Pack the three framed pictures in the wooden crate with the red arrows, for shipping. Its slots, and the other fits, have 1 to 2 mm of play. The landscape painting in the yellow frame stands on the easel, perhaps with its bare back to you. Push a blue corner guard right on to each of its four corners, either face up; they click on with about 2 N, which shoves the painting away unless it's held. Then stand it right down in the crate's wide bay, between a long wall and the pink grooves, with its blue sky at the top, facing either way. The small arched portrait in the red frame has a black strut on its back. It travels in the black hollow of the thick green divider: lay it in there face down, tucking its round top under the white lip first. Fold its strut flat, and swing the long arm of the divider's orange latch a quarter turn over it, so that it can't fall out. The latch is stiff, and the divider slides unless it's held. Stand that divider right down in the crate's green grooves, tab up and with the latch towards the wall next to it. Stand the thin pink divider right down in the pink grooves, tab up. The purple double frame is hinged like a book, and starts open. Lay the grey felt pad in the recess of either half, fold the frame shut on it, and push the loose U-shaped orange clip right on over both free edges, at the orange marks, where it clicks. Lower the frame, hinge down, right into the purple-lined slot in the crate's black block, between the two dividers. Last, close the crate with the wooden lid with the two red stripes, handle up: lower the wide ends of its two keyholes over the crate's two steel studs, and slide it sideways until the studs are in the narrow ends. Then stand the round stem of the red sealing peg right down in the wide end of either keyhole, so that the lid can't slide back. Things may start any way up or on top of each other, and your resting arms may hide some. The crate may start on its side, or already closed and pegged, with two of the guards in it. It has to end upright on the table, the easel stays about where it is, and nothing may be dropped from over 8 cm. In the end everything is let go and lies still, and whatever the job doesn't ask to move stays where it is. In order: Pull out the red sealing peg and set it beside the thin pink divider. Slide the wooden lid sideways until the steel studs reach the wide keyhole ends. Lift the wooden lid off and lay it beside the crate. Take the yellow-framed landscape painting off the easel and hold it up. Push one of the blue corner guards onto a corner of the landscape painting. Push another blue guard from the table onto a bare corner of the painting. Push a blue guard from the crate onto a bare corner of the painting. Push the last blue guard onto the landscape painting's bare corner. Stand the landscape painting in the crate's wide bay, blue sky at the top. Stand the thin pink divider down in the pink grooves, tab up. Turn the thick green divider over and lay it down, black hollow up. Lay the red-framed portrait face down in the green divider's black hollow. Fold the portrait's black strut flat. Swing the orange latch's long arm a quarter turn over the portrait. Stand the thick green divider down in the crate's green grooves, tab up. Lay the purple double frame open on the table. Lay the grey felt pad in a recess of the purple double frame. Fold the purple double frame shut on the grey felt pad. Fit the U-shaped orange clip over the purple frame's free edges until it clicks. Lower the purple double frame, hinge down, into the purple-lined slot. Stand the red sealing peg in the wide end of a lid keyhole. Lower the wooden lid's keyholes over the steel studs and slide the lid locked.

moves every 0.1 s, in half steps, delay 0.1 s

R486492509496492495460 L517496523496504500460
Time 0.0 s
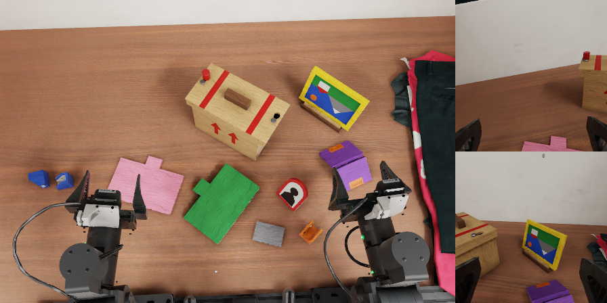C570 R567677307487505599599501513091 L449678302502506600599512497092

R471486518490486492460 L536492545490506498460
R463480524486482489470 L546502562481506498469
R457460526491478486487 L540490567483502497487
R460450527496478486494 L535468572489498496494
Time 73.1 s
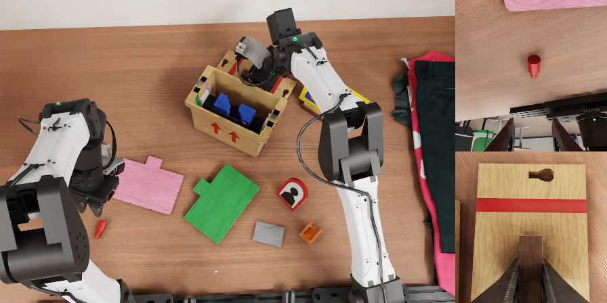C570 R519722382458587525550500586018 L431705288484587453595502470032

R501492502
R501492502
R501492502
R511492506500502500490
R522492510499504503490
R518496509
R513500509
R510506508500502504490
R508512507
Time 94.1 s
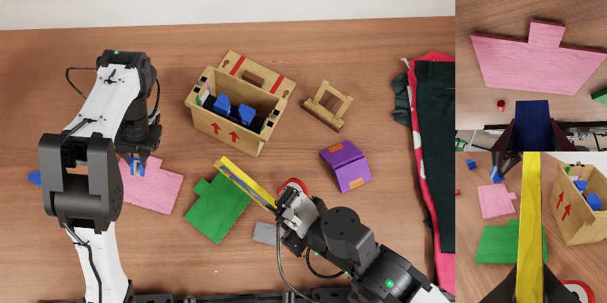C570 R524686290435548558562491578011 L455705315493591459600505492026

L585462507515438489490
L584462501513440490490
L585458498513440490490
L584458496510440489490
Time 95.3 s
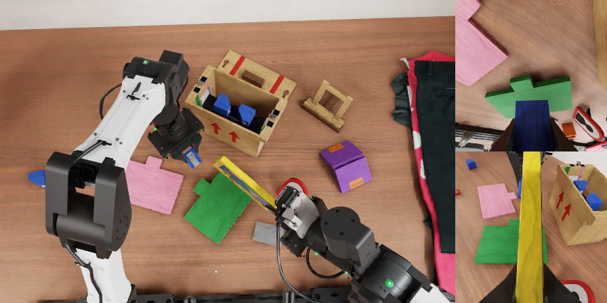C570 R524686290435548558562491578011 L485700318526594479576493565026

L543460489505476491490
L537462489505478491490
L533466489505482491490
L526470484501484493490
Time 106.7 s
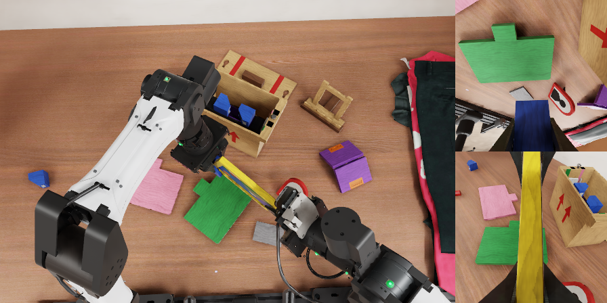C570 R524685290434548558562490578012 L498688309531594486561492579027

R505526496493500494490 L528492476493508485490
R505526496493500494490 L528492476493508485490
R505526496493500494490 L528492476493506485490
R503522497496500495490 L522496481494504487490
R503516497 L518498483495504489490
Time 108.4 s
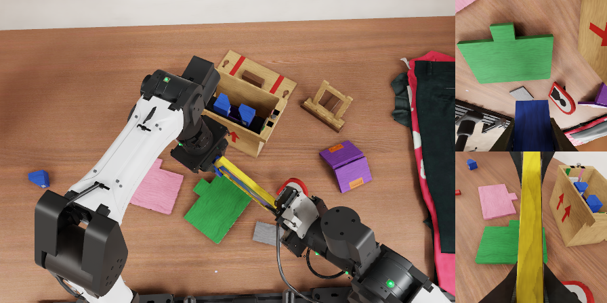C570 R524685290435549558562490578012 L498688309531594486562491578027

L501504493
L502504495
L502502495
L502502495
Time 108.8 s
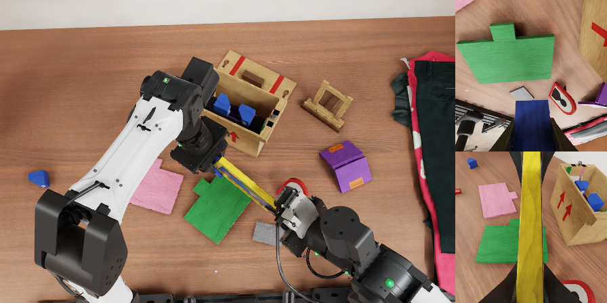C570 R524686290435549557561490578012 L498688309532594486562491578027

L503502497
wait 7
L500500500497498499490
L496498502497496499490
R503508501 L508492494497498493490
R504518500498502496490 L517486485495500489490
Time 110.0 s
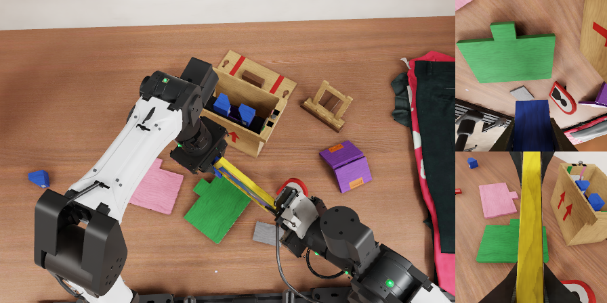C570 R524686290434549557561490578012 L498689309533593485562491578027

R504522498 L519484484497504488490
R505524497496502495490 L523484483499508487490
R506524499496502495490 L523484483499510487490
R506524499497502495490 L523484483500512487490
R506524499 L525484488495504489490
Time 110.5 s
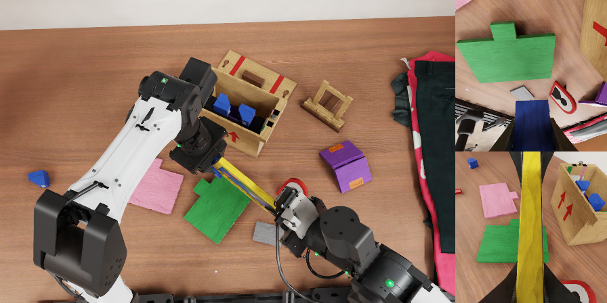C570 R524686290434549557561491579012 L498689309533593485562490578027

R506524499 L527486496491496491490
R506524499497502495490 L527486496488490492490
R506524499 L529486495486486493490
R506524499497502495490 L527484492489490490490
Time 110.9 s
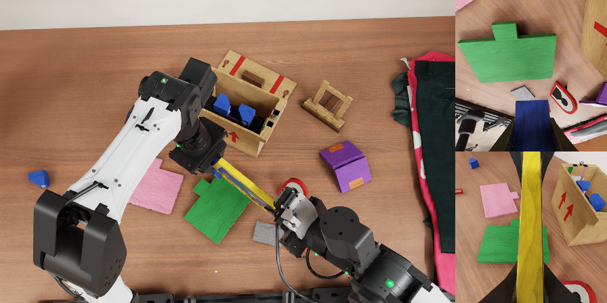C570 R524686290434549557561491579012 L498688309532593485561491578027

R506524499496502495490 L525484488492498488490
R506524499496502495490 L528484485494504487490
R506524499497502495490 L531486481497508488490
R506524499497502495490 L531486481497508488490
R506524499497502495490 L531486481497508488490
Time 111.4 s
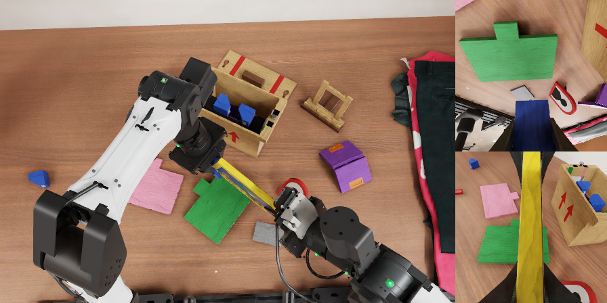C570 R524686290434549557561491579012 L498688309532593485560492579027

R506520499 L525490486498506490490
R505516502498502496490 L521492488497504493490
R505510502499502498490 L516494492497504495490
R503508503 L513498494498502496490
R503504503502502499490 L508500498
R502500504503502501490 L504502500499500498490
L506502499
L505502497
L505502497
L505502497
L504502498
L505502497
L505502497
L505502497
L505502497
L505502497
L505500497
L505500497
L504500498
L504500498498500501514
L505500497498500501514
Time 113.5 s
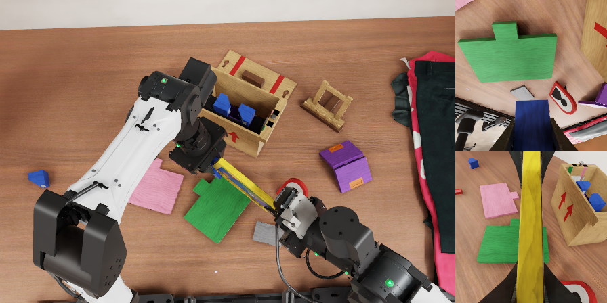C570 R524686290434549557561491579012 L498688309533593485561491579027

L504500498498500501512
L485508516507498510500
L485508516507498510500
L485508516507500510500
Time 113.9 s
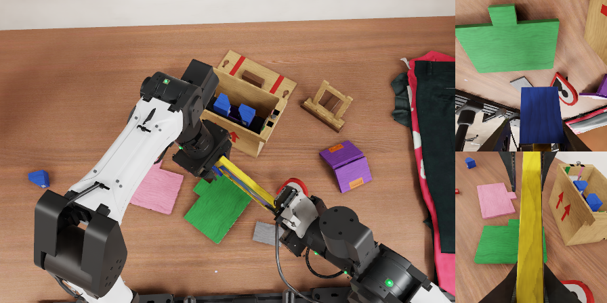C570 R524686290435549558562490578012 L500687306537591481561492579039

L487500519509498509500
L487492524511498510500
L481480526511498510500
R500504496 L476470529513498509500
R500508496 L471474529507498510500
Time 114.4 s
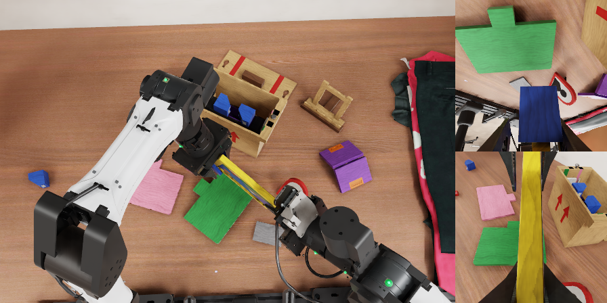C570 R524685291435548559562489577012 L500686307536592482562491578039

R500508496 L470484530502498510500
R500508496 L447506524501502511517
R500506496 L422532521498506514517
R501506497 L429538518498506514507
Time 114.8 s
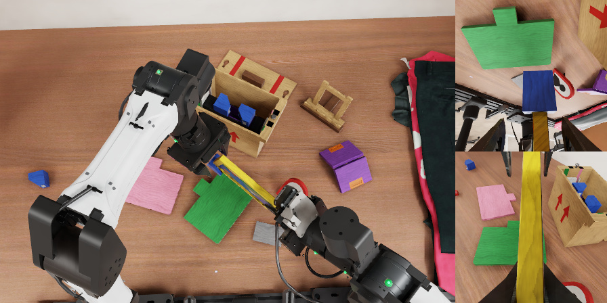C570 R524686291435548559562489577012 L497681308536592482562491578052

R497500499 L420542513496510515500
R496492502 L408542512495514513500
R493484503 L390544515498516514500
R493480503 L416540513498514514500
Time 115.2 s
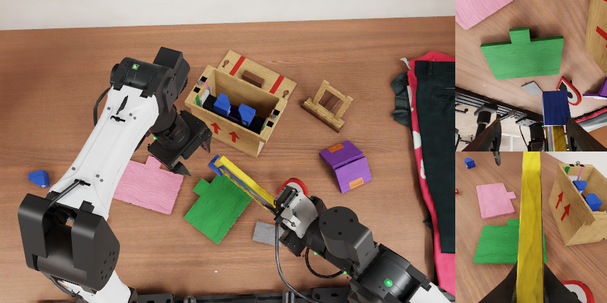C570 R524686290435549558562490578012 L487683309534592481565492576056

R479482507496500506490 L416540510498516514500
R466482511493502508490 L409542509495516513500
R456482514488504512490 L390546511495518513500
R465474510492502512490 L413542507495514513500
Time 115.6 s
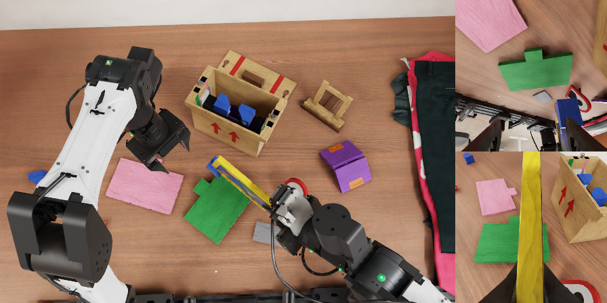C570 R521690291436553555562494578012 L475686311532593480570491571056

R457472516491506518490 L414536509498518514500
R443478520487508519490 L407530514500518513500
R429482522481510522490 L391530522502518514500
R448488517483508517490 L409526522502514514500
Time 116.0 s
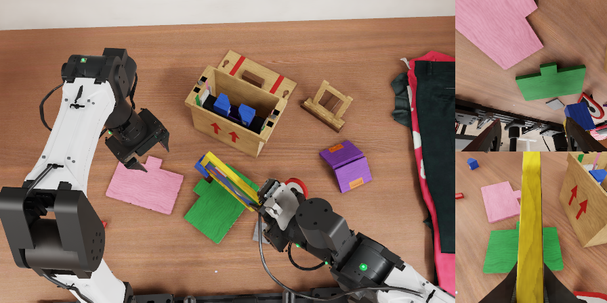C570 R514692292434555552564504577012 L464689312529593479574492567056

R447488518482510517490 L409524522502518514500
R435480521483510521490 L403524519501518513500
R423486520480510523490 L388530519500518513500
R441484516484508518490 L407526514500516513500
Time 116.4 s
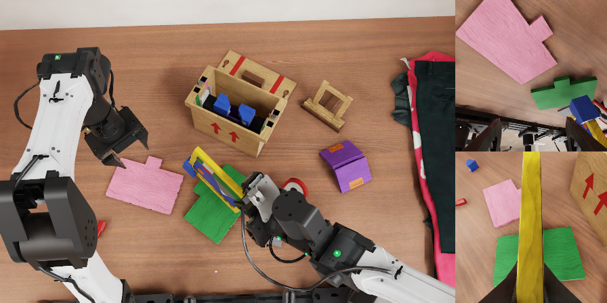C570 R507696294434557548567516573012 L453691315527594479578492562056

R441486516482508519490 L408528512500518513500
R432486520481510522490 L402528512500518513500
R419490520478510523490 L385530514500518513500
R438486513482506519490 L405526509498516514500
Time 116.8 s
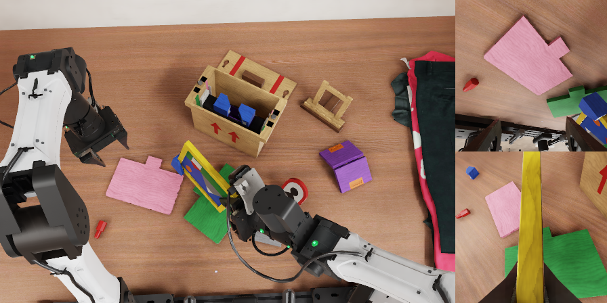C570 R500699296433558546569526568012 L443693316524595479582492557056

R451486509486506517490 L408526505497518512500
R457484507488506517490 L401526506497518512500
R454488506488506517490 L387532508497518512500
R460484505491504515490 L406528502495516513500
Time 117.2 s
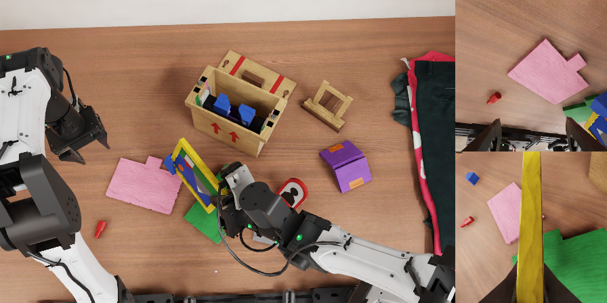C570 R496702297432559544570535561012 L432695318521596479585492551056

R468478506496502511490 L407528499492518512500
R472472506500500509490 L402526502494518511500
R472470506502498510490 L384532503495518513500
R476474505503496507490 L406528497494514511500
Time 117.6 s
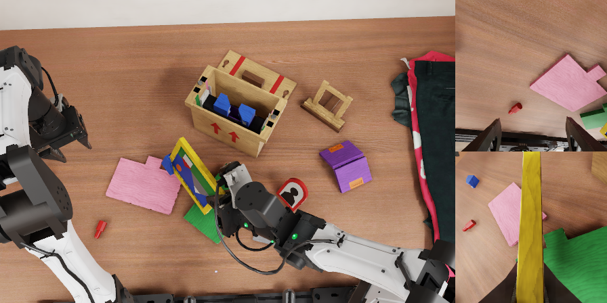C570 R495702297432559543571539558012 L421698319518596479589493545056

R476476505503496507490 L407528495492516512500
R479478503503498505490 L402528497494518511500
R487488501 L388532497494518511500
R494496501 L407530490492514510500
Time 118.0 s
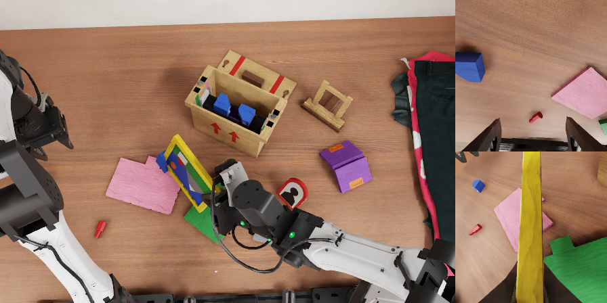C570 R492699298429556543569541560012 L408701321514597479592495539056

L419536487491514509500
L429540489491514509500
L429542489490512507500
L429542489491510509500
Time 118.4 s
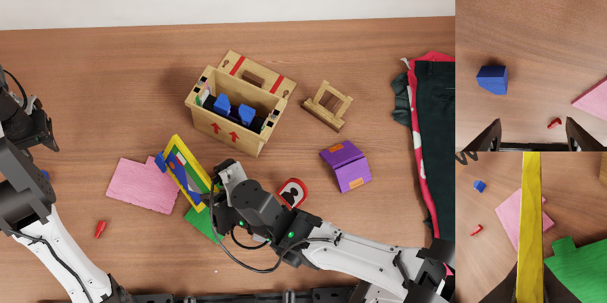C570 R491700298430557543569541559012 L401704320513597477594495534056

L435538488491508509500
L442532489491506509500
L445530490493506508500
L448528489493504508500
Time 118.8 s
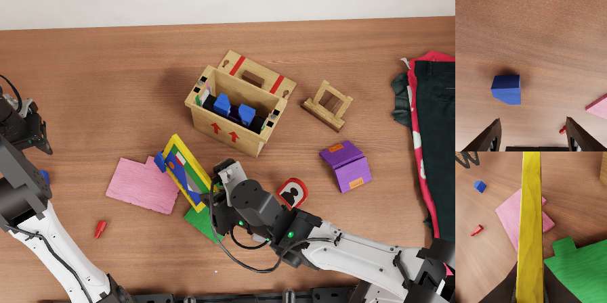C570 R491699298430556543569541560012 L396707321512596476595496530056

L452526487493504508500
L452522482495502509500
L453518480498502510500
L457516478498502510500
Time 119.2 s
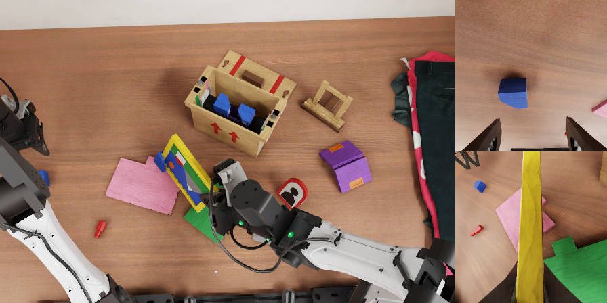C570 R491699298430556543569541560012 L394708321511597476596496529056

L466514474493502510500
L469506477493502510500
L471502480493500510500
L471500480495500509500
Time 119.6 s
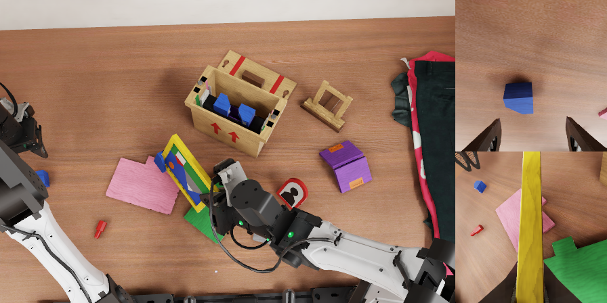C570 R491699298430556543569541560012 L393710320511597476596496528056

L472500482495500509500
L475500483495500509500
L483500488496500506500
L493500494
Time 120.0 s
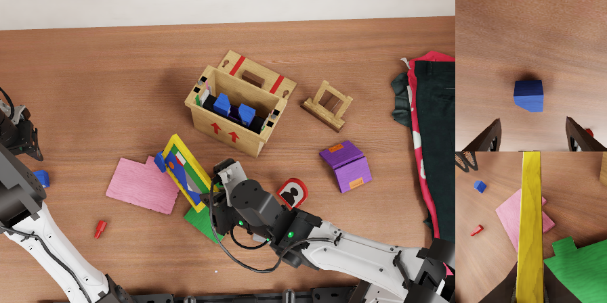C570 R491699298430556543569541560012 L390711318508596475596499528056

hold
hold
hold
hold
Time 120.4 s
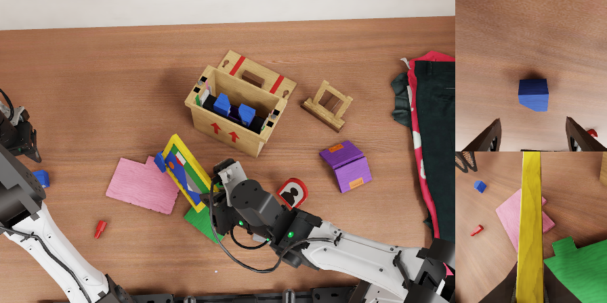C570 R491699298430556543569541560012 L389711317507596474596501528056

L503514497
L503528492
L506530489
L504526489
L503520492
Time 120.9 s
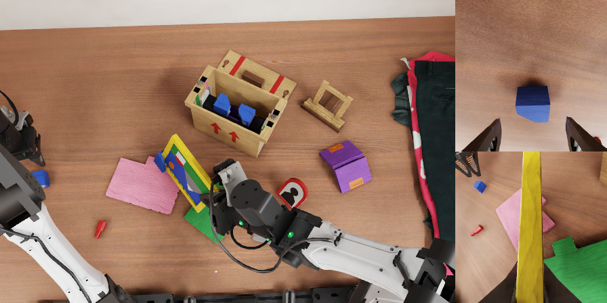C570 R491699298430556543569541560012 L390716316507596474596501528056

L501516493503498501500
L501512493
L501510493
L500508496
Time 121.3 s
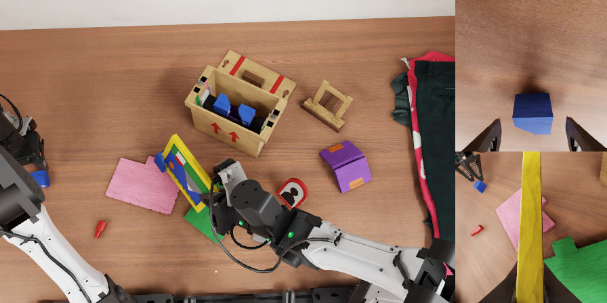C570 R491699298430556543569541560012 L390719315507597475596501528056

L501508497
L501510497
L499506498
hold
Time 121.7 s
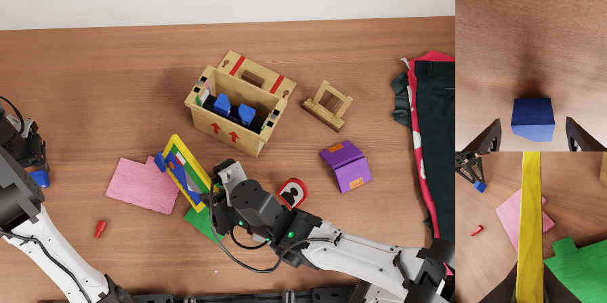C570 R491699298430556543569541560012 L390721315507597475596501528056

hold
hold
hold
R494502492495496498490 L500498500500500500460
R488504484488494499490 L500498500500500500460
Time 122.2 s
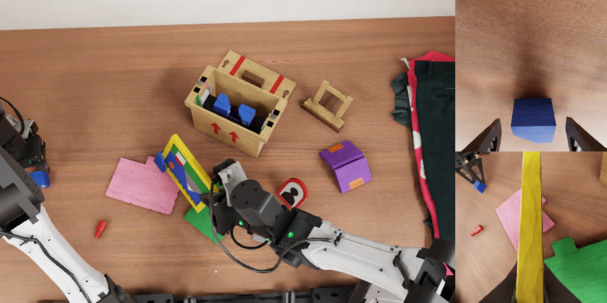C570 R491699298430557543569541560012 L390721315507597475596501528035

R481506478484492499490 L500500500500500500466
R477506473482490499490 L501500502500500500466
R484506479487492501490 L504492514503502501466
R490504487492494502490 L505486526507504501490
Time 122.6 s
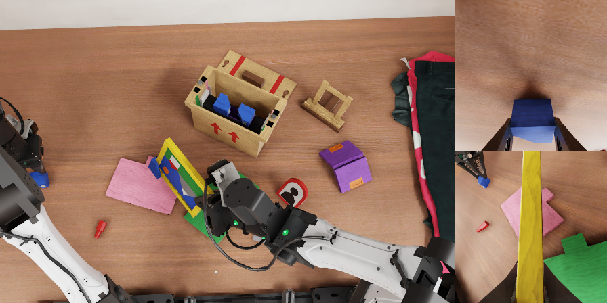C570 R488699295428559537567544559012 L390721315507597475596501528035

R498506492 L508472527507502501490
R499506494 L506456523507502501490
R500504496 L527438525511498495490
R500504496 L547428529516496488490
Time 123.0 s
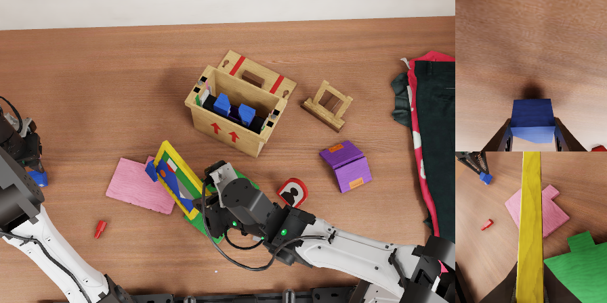C570 R487699294427559535566546559012 L390717314507596475596500528035

R501504497 L546440532516496488490
R501504497 L561454531518492481490
L578466526516490473490
L592470519514488467490
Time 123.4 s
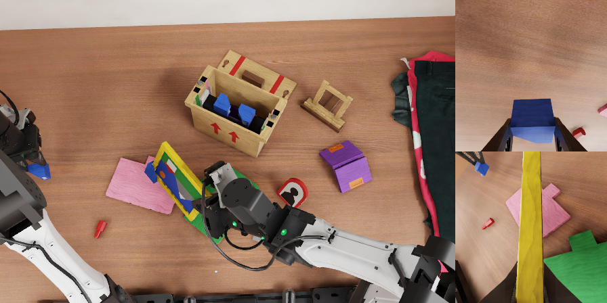C570 R487700294427560534566546559012 L397709317514597482595491530035

L605470517514486463490
L610472518515486460490
L605472517515486460490
L605468522515486462490
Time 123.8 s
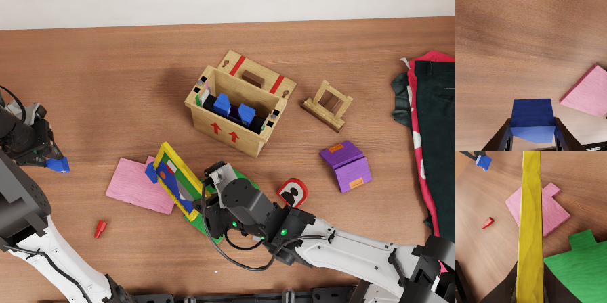C570 R487700294427560534566546559012 L409705318528595489591477533035

L605464526517484461490
L599466529518486463490
L599464529518486463490
L602464525517486461490
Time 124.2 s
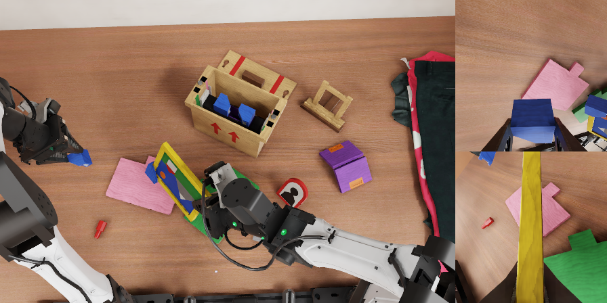C570 R487700294427560534566546559012 L422700320543590499585460536035

L601462524515486460490
L601460524516486459490
L602458525516484458490
L600458520514486458490
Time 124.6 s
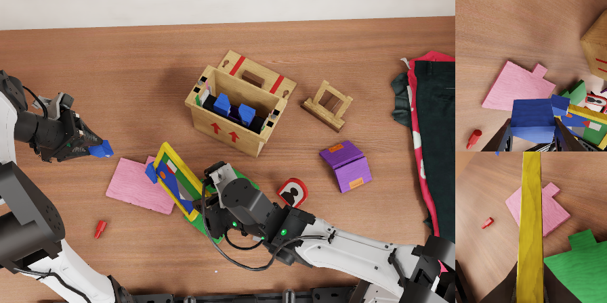C570 R487700294427560534566546559012 L435695323555583510576445535035

L601456519513486457490
L601454519513486457490
L598456516510486456490
L594458512507486457490
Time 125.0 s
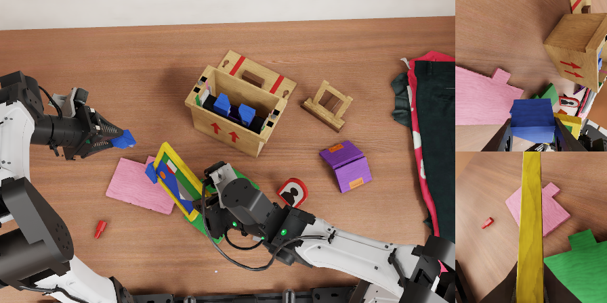C570 R487700294427560534566546559012 L448689326565572523565431532035

L582466506501488460490
L573470501498490461490
L562476500496492467490
L554480497495492471490
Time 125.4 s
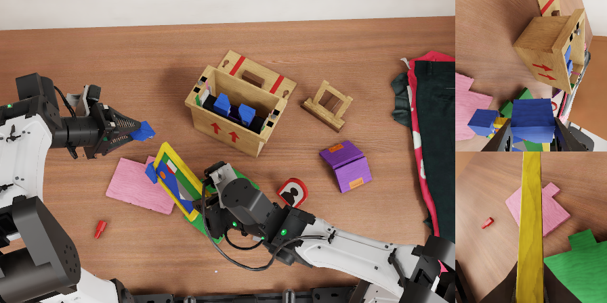C570 R487700294427560534566546559012 L458685328573561531553421531035

L547482496495494474490
L540486495494496477490
L534494493495498480490
L530500488499500483490
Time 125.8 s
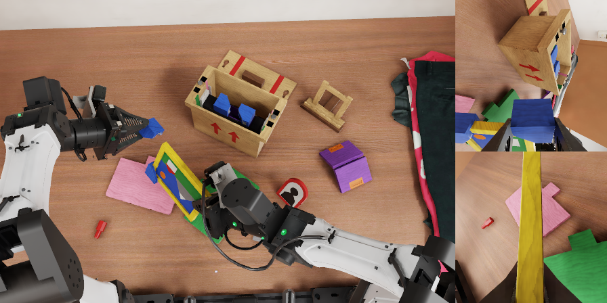C570 R487700294427560534566546559012 L462683328575556535546417532035

L530504484500500485490
L530502484501500484490
L526500486498502486490
L522498490496502486490
